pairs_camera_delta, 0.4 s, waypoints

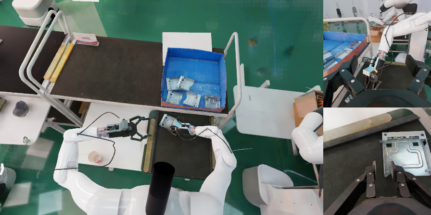R 70 178 1338, -65 5 76, 42 -81 41, 30. L -63 114 944, 98 -10 17, 15 91 -38, 95. Camera 1343, 2 -45 -89

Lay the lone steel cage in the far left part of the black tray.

R: position x=+52 y=-8 z=-62 rotation rx=+0.2 ry=+0.5 rz=-0.6 grip=+20
